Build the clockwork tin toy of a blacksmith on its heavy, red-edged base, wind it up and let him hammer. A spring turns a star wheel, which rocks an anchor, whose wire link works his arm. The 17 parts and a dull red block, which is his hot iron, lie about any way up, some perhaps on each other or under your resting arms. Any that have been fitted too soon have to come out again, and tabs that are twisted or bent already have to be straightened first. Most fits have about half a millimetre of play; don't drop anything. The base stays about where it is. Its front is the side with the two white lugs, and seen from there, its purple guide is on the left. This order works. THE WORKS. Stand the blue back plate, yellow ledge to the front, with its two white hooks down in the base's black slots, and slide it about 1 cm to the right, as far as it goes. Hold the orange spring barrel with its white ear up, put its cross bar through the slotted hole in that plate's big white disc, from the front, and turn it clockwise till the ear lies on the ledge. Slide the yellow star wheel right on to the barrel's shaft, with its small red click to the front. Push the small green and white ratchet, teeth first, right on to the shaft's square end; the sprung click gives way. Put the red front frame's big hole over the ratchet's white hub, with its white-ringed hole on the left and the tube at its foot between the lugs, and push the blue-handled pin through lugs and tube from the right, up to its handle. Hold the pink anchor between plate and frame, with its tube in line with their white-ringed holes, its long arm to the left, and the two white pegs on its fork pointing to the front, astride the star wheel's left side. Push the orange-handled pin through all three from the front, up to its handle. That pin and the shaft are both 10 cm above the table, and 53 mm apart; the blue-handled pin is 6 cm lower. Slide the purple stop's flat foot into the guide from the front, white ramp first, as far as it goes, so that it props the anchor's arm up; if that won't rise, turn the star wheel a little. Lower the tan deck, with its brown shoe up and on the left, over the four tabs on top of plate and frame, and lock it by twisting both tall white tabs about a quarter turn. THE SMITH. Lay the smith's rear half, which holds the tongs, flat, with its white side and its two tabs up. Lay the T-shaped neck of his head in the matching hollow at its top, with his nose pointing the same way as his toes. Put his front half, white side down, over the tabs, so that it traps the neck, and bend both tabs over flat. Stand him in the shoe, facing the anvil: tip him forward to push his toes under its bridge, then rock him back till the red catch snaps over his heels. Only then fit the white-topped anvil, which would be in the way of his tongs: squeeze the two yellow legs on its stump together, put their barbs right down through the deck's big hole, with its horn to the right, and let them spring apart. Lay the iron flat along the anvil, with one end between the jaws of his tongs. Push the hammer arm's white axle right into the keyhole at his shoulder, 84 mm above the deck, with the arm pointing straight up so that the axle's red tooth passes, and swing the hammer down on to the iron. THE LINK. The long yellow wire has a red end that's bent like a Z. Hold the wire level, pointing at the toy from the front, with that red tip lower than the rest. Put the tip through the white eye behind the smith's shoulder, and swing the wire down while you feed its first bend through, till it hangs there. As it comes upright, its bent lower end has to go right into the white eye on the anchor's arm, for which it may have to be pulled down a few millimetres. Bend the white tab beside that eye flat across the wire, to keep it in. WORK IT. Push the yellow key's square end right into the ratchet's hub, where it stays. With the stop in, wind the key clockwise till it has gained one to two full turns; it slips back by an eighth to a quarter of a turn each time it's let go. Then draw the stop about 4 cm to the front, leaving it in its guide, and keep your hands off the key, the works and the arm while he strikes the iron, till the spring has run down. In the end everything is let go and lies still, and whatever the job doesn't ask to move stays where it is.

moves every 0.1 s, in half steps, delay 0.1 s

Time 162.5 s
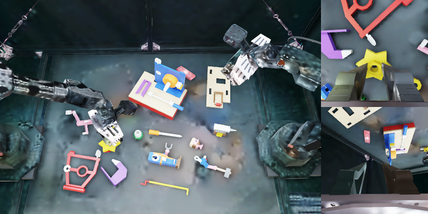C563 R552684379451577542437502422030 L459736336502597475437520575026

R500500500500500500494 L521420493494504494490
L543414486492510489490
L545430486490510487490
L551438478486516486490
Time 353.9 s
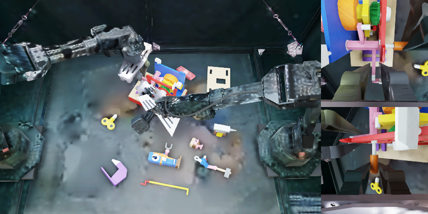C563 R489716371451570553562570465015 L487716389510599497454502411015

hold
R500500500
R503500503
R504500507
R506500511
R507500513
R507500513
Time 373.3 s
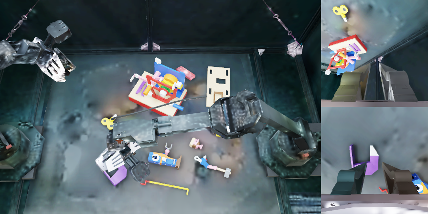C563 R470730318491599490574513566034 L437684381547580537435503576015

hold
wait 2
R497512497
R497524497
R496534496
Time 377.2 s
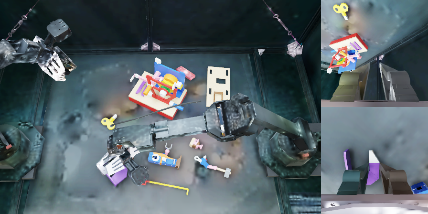C563 R470738317493599490575512565018 L440682381551578537438503578020

R515408510499520499490 L595428482520532475500
R521418516497526497490 L585430481519528476500
R524436519496528496490 L574436481517524478500
R522452520496526496490 L561442482514520480500
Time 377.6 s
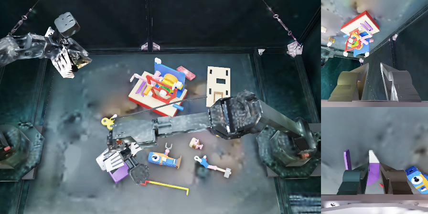C563 R473729317496599490582509557018 L454670378567566535453501588022

R530460524497528494490 L560442481514520480500
R532464527496530493490 L560440481514520480500
R531464526496528493490 L558440479514518480500
R532466524496528493490 L555436476516518479500
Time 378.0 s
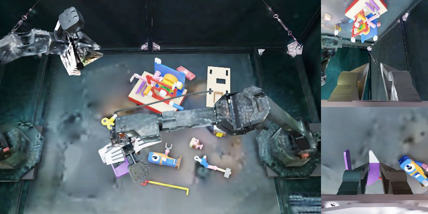C563 R478724319499599489590506543018 L464660376577555532463497593022

R534464526496528493490 L555432474516518479500
R534466523497528491490 L553434474516516479500
R537466523497528491490 L553432471514516477500
R538468522497528491490 L550428471516514476500
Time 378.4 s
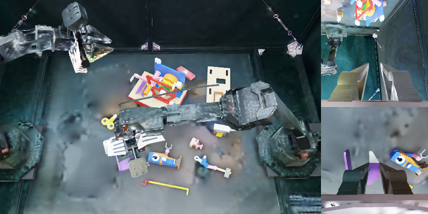C563 R482720322502599487596501528018 L473649372586542529472492596022

R537468520499528493490 L548428469516514476500
R537468520497528491490 L546426466516514476500
R537470520497528491490 L543426466516512476500
R538470522497528491490 L541424465514512475500
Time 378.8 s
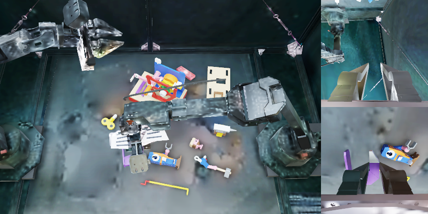C563 R488717323506599486599496512019 L481638368593527525478486597022

R539472520497530491490 L540424464514512475500
R538472519499528490490 L537422464514510475500
R539470517499528490490 L534420463514508475500
R530478513500518494490 L523444472509506483500
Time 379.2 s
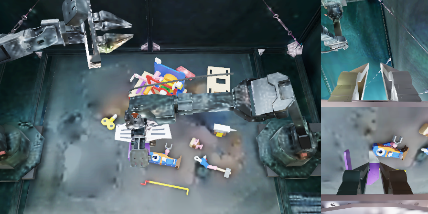C563 R494713325509598484599490496019 L488625363597512521481479596022

R528478514499520496490 L520444472509506483500
R531478514499524493490 L520434469510504479500
R537476517499526490490 L524420462513504473500
R530480516499518493490 L516440470510504482500
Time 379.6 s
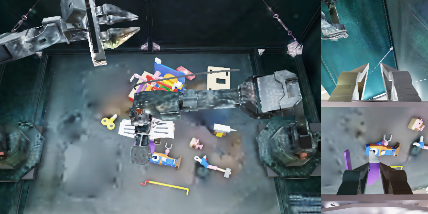C563 R497711326511598483598487486019 L491616360598502520481475595022

R531482514499518493490 L513440470509504480500
R534480512499522493490 L513430470510500476500
R540478512500526492490 L516420462513500473500
R530482513500520494490 L510440468509500480500
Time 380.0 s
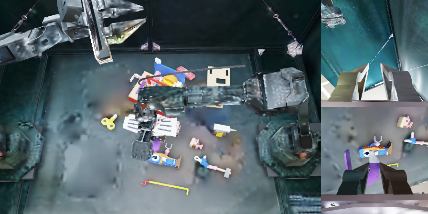C563 R502708327514597482594481473019 L495604355597486518479471593022

R531482512499520493490 L507440470509502480500
R523488509499514496490 L502458479503498489500
R528484512499518493490 L503446472503496483500
R534484512500522492490 L505434465503494480500
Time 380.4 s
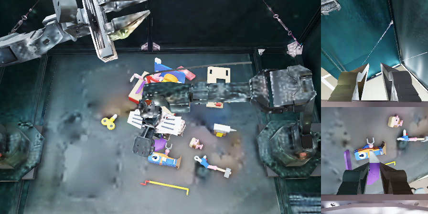C563 R506706328516597481591478464019 L497595351595475517475467591022

R530484510499518493490 L504442468496496482500
R530484510500518492490 L502442467492496480500
R537482509501522490490 L497434469495492477500
R542480509500526489490 L497420460500490475500
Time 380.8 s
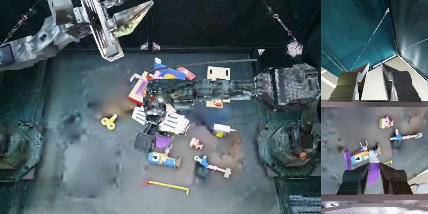C563 R510703329519596479585474454019 L498585347591464521467468589022

R531486509499518493490 L495444469500494483500
R531486509499518493490 L492450469497492486500
R532488510500522492490 L490450470494486486500
R534484509500522492490 L492450463494486486500
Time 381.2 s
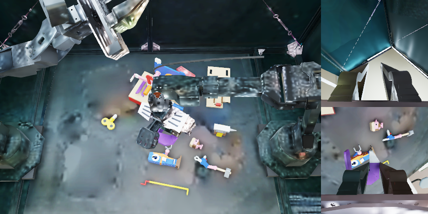C563 R515701329521595478578470444019 L498575342585455527457472586022

R531486509500518492490 L492458466493490487500
R524492507500512494490 L492470480496494493500
R514496506500506497490 L492480480494492497500
R508500506 L492486477493492501500
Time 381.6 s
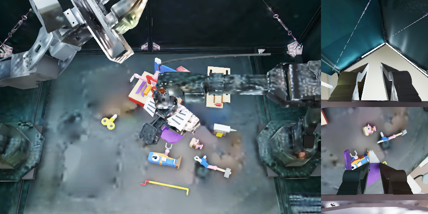C563 R518699330522595477571468438019 L498569338580451535449477583022

R508500506 L492488472493492501500
R508500506 L493490473493494501500
R507498504 L493492476493494501500
R504498504 L492490477493494501500
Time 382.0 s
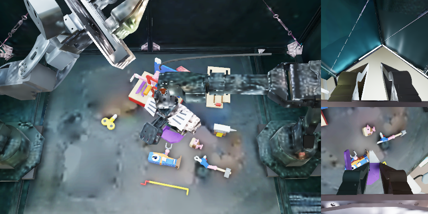C563 R519699330523595477571468437019 L498568335578454542445479581022

L492490477493496501500
L493492482
L493492487
L493494493
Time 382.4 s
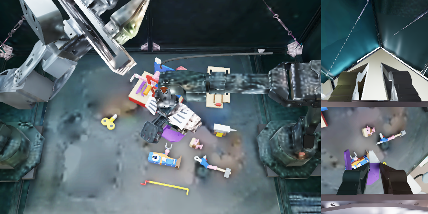C563 R519699330522595476570467437019 L497568333577457546442481580022

L493494493
L493494493
L493494493
L494494494
L493494499
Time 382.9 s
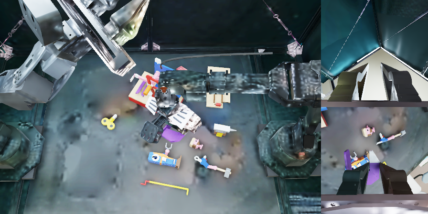C563 R519699330522594476570467437019 L497568332578457546443482580022

L494494500
L493494501
L494496500
L497498500
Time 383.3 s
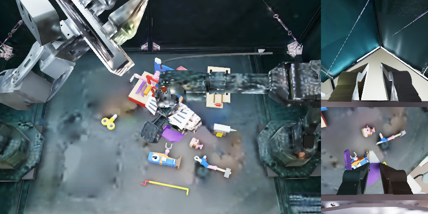C563 R519699330522594476570467437019 L497567332577456546443482580022

hold
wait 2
L502516476494492514500
L502530451487488527500
L503542429483490534500
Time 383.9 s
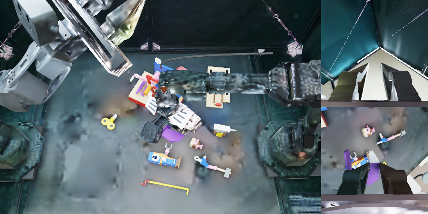C563 R519699330522594476570467437019 L496567330578460549441479578022

L508554425483494537500
L507542451487498527500
L512546458490500524500
L513552456493500527500
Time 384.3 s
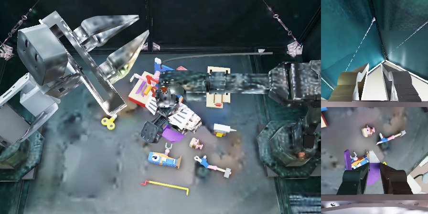C563 R519699330522594476570467437019 L496575319582480554443474578022

L514554455496500527500
L519560456497500525500
L526568466498498524500
L530576468498496524500
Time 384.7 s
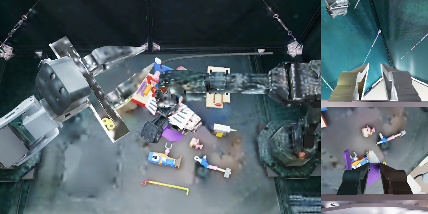C563 R519699330522594476570467437019 L499585312584494554447466578022

L521552476498496516500
L523554480500496514500
L524562485501494516500
L530576485504492518500
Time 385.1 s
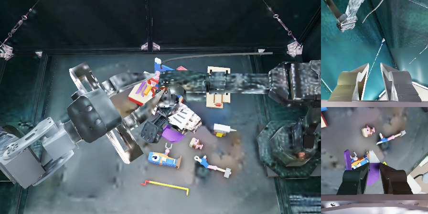C563 R519699330522594476570467437019 L502595308582503557449461577022

L526562486503494514500
L524564490503494514500
L524570490503492514500
L530586490503490517500
